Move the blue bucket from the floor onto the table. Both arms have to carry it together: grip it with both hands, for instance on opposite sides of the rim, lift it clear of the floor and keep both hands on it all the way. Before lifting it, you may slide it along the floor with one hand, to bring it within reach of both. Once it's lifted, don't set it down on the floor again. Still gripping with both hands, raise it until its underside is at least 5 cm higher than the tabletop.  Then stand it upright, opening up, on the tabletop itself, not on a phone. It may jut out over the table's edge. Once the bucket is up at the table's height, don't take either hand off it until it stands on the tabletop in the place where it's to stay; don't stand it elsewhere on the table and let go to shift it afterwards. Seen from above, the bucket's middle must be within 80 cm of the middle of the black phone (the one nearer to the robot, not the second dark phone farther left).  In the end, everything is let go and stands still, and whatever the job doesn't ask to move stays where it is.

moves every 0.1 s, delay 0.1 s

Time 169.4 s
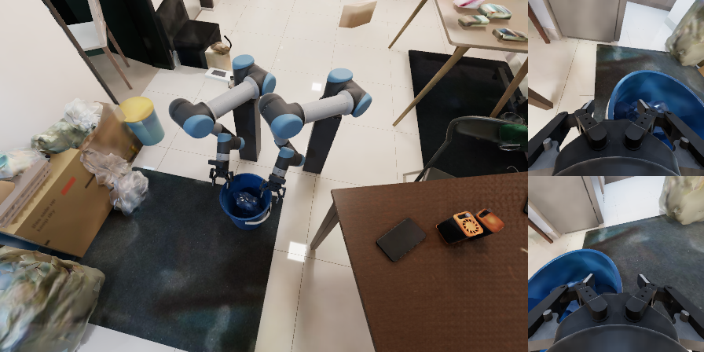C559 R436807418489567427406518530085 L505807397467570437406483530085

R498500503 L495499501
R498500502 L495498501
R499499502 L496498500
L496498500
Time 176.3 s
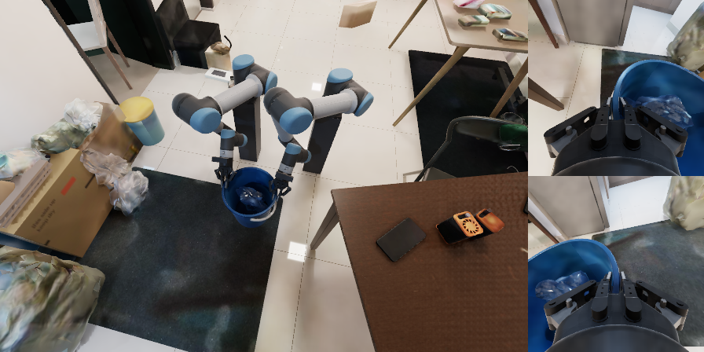C559 R444795414491566425406518528017 L514795394468570436405483527017

R509475496 L507475495
R509475496 L507474495
R510475495 L507474495
R510475495 L507474495500499501490
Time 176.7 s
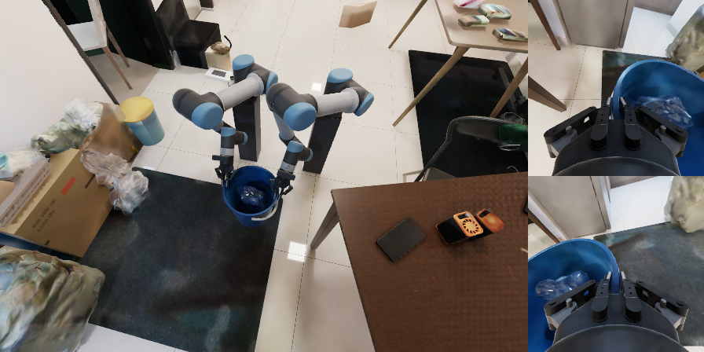C559 R445790413491566425406518527017 L515791393468570436405482528017

R508479496 L506479496
R508479496 L506478496
R508479497 L505478496
R508478497 L506476495
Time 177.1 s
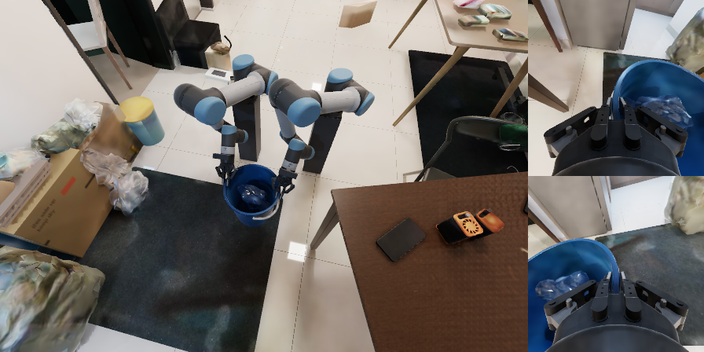C559 R447785412491566425406518527017 L517785392469570436405482527017

R509476496 L506475495
R509475496 L506474495
R509475496 L507474495
R509475496 L507474495
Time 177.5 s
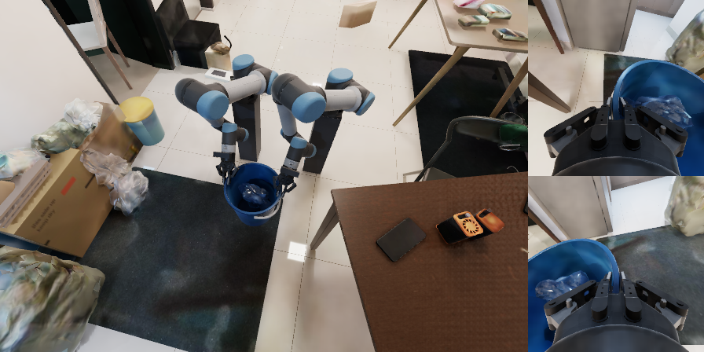C559 R449779411491566425406518527017 L519780391469570436405482527017

R510475496 L507474495
R508479497 L505478496
R508479497 L505478496
R508479497 L505478496
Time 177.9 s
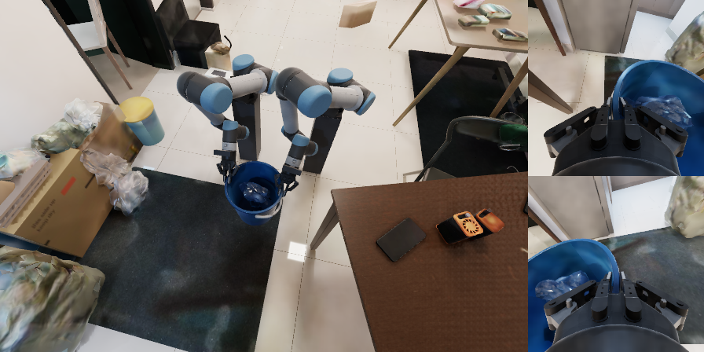C559 R450774410491566425406518527017 L521775390469570436405482527017

R508477497500499500490 L506477496
R509476496 L506475496
R509475496 L506474495
R509475496 L506474495
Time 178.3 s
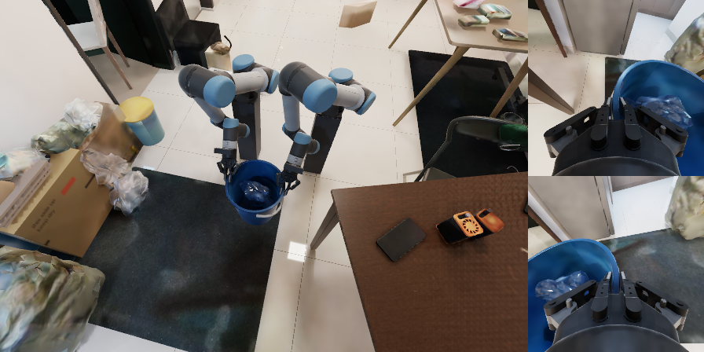C559 R452770409491566425405518527017 L522770390469570436405482527017

R509475496 L507474495
R510475496 L507474496
R508479497 L505478496
R508479497 L505478497
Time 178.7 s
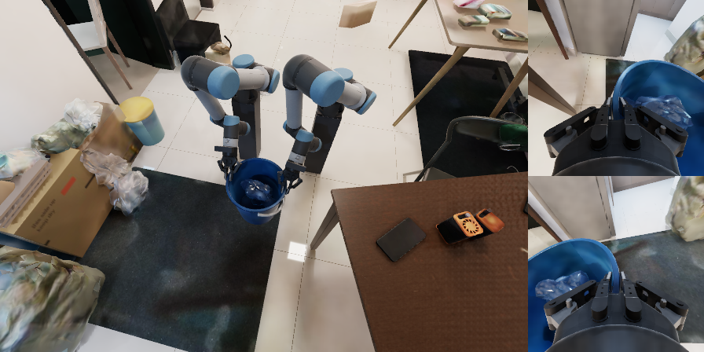C559 R454764408492566425405518527017 L524764389469570436405482527017

R508478498 L505478496
R508477497 L506477496
R509476497 L506475496
R509475497 L506475496
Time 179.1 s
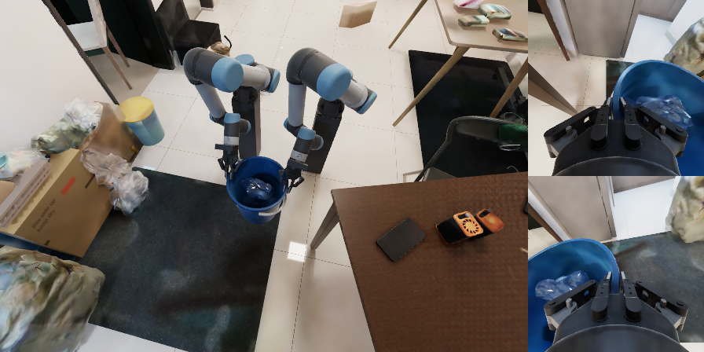C559 R455760407492566425405518527017 L525760388469570436405482526017

R509475497 L506474496
R509475497 L507474496499499500490
R509475497 L507474496
R508479497 L505478497
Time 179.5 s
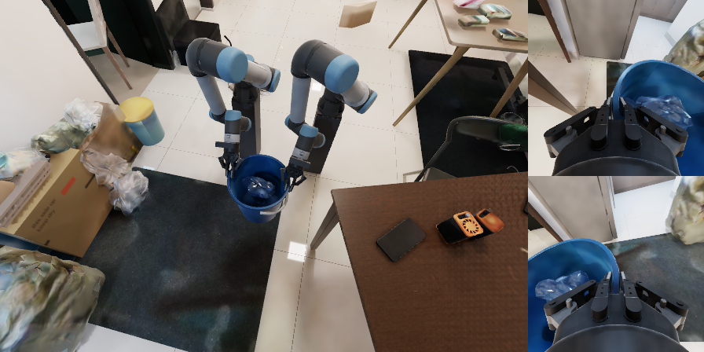C559 R457754406492566425405518527017 L527754387469570436405482526017

R508479497 L505478497
R508478497 L505478497
R509477497 L506476496
R509476497 L506475496
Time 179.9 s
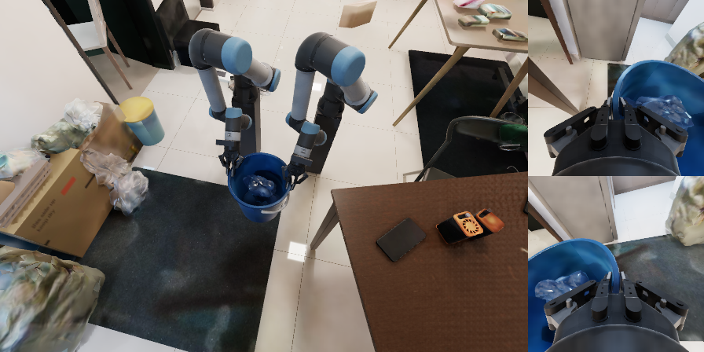C559 R458749406492566425405518527017 L529749386470570435405483526017

R509475497 L506474496
R509475497 L506474496
R510475497 L506474496
R510474497 L507474496
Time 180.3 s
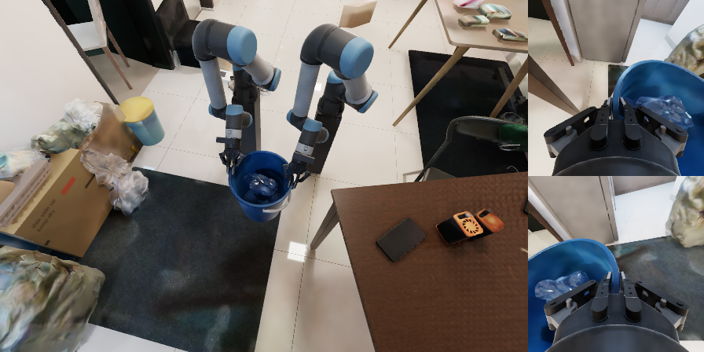C559 R460743405492566425405518527017 L530744385470570435405483526017

R508479498 L505478497
R508479498500499500490 L505478497
R508479498 L505478497
R509477498 L505477497
